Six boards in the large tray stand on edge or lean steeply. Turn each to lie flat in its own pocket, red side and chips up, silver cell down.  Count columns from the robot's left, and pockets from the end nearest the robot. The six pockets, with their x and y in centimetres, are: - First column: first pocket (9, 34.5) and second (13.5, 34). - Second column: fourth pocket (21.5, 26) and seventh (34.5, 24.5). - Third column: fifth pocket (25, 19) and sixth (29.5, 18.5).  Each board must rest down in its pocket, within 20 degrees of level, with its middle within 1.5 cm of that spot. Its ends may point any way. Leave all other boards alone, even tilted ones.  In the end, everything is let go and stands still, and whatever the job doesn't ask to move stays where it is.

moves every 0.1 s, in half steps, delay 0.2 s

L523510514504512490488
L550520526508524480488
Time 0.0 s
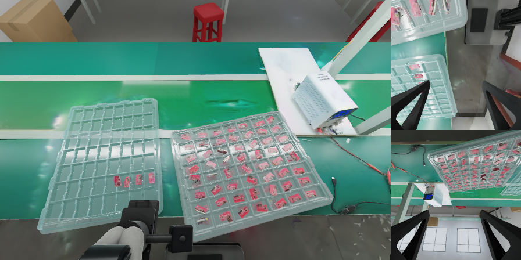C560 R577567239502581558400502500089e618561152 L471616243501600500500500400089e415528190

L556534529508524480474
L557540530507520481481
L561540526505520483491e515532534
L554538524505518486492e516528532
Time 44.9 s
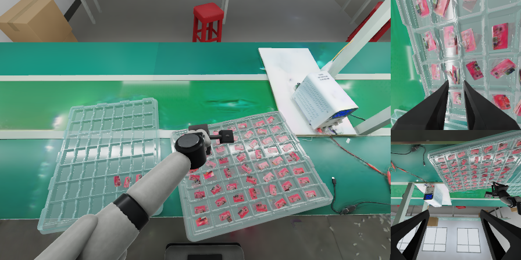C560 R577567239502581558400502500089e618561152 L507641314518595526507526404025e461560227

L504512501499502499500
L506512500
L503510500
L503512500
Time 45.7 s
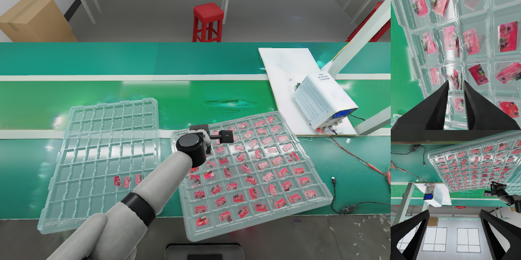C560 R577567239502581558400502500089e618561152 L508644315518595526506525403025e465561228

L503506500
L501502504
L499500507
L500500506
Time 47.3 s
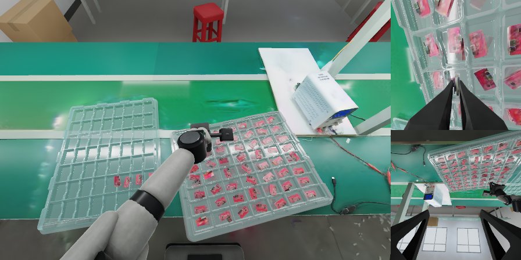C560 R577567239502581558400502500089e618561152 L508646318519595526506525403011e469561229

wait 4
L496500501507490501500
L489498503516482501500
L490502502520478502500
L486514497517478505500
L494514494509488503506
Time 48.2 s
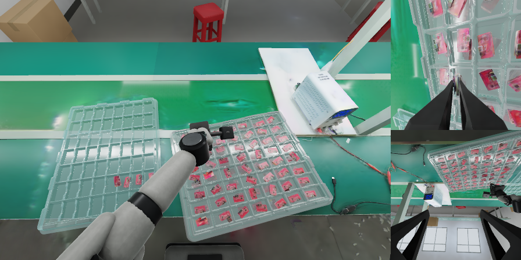C560 R577567239502581558400502500089e618561152 L506644319513591539518536409010e466563228

L504508493503498500506
L503502489497500500506
L503500486
L504500484493500499500
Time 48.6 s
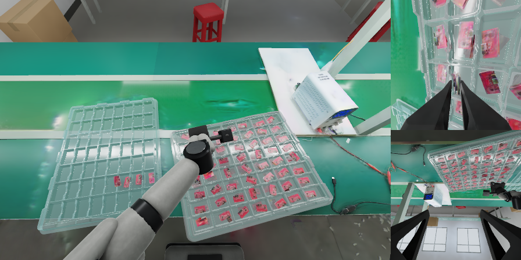C560 R577567239502581558400502500089e618561152 L506645318512591540521537410016e465565226

L503498486493500499500
L501494487493500499500
L501490487493502499500
L504478493486502495500
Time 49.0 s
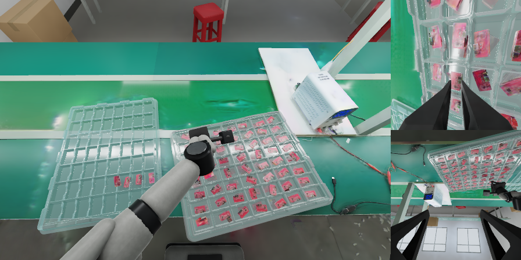C560 R577567239502581558400502500089e618561152 L507645315513592537522533408016e464564227

L506468500479502490500
L495460482483500492510
L481460459490500496510
L479480458494502500506
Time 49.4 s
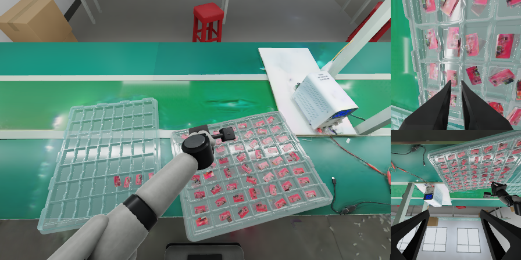C560 R577567239502581558400502500089e618561152 L508639313518595526523521405021e460561227

L465476444494498500514
L466458420491500497514
L469456426493502499520
L465466450497498500514
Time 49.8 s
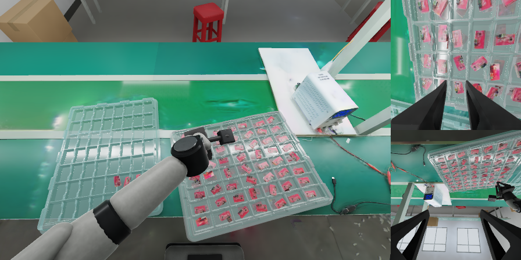C560 R577567239502581558400502500089e618561152 L506631299521596520522515404038e449558223

L474478458497498500508
L484484462
L490492479
L491492486500500500510
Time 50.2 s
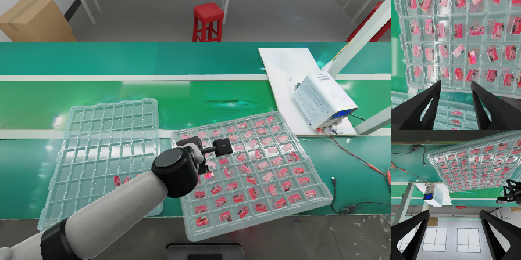C560 R577567239502581558400502500089e618561152 L501625290522596517523512403051e439554219

L493492482497500500510
L491492480497500500505
L493494485
L493496487
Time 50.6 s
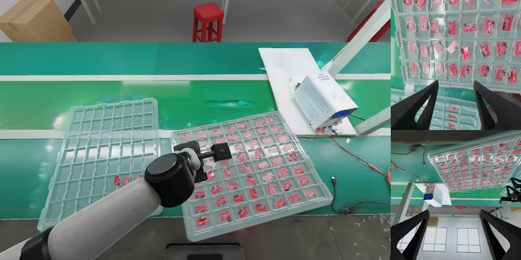C560 R577567239502581558400502500089e618561152 L500623286522596516523511403060e436552217

L496498490499500499500
L496498490
L496496493
L497496492
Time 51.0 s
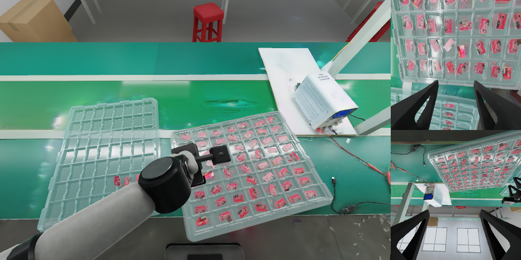C560 R577567239502581558400502500089e618561152 L499622284523596515523510403060e434551216

L497498494
hold
hold
hold
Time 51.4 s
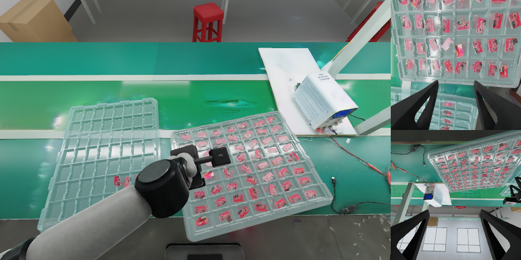C560 R577567239502581558400502500089e618561152 L499622283523596515523510403060e433551215

hold
hold
hold
hold
hold
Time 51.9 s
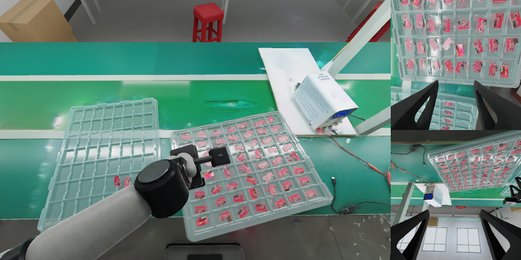C560 R577567239502581558400502500089e618561152 L499622283523596516523510403060e433551215

hold
hold
hold
hold
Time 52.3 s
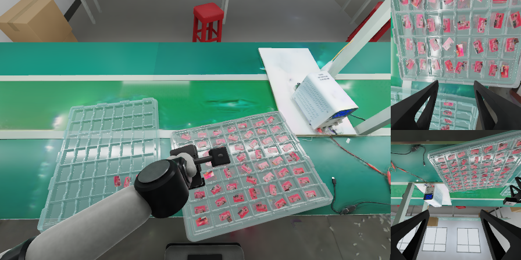C560 R577567239502581558400502500089e618561152 L499622283523596516523510403060e433551215

hold
hold
hold
hold
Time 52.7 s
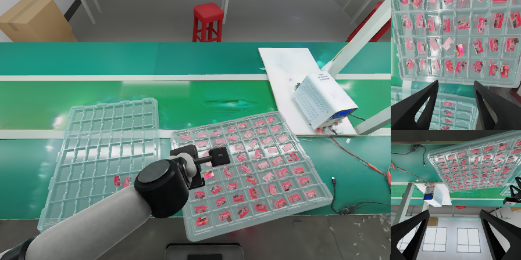C560 R577567239502581558400502500089e618561152 L498622283523596516523510403060e433551215

done
